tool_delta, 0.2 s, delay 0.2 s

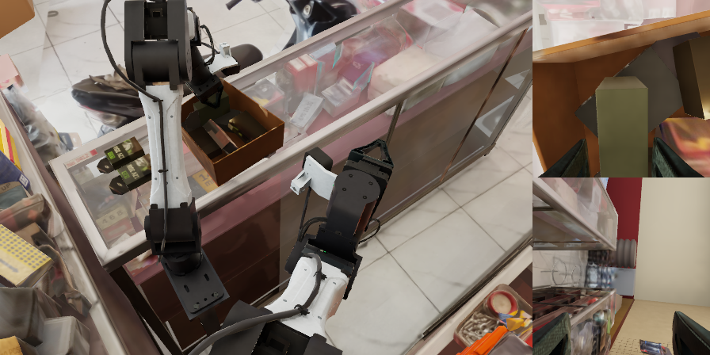R 177 565 413, 43 18 88, 8 -98 17, 63. L -140 783 770, 22 97 12, 56 -3 -82, 42. Camera 957, 0 83 56, 100 0 0

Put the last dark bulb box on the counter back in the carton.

R500500500500500500501 L507494426504502500500
